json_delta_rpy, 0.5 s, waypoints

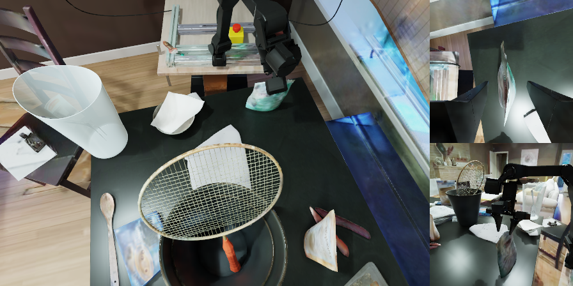R 278 193 211, -12 36 -93, 99 4 -11, 54. Camera 826 -6 834, -44 -2 -90, 1 100 -2

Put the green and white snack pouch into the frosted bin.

{"arm": {"position": {"x": 0.0, "y": 0.1, "z": -27.7}, "rotation": {"roll": -0.6, "pitch": 0.7, "yaw": 0.0}, "grip": 0.48}}
